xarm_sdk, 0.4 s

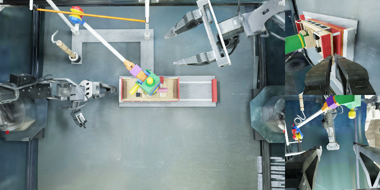R 147 -57 342, -26 88 -39, -96 -27 3, 57. L 82 118 75, 1 -84 -54, -1 54 -84, 0. Camera -3 4 857, 8 2 -100, 1 -100 -2
right.set_servo_cartesian([147.4, -56.7, 342.0, 175.3, 67.1, -78.4])
right.set_gripper_position(844)
left.set_servo_cartesian([82.0, 118.4, 74.9, -122.6, -0.3, -179.4])
left.set_gripper_position(0)

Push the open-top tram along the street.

right.set_servo_cartesian([147.2, -56.7, 341.7, 175.3, 67.0, -78.4])
right.set_gripper_position(842)
left.set_servo_cartesian([81.9, 113.3, 75.7, -122.5, -0.2, -179.5])
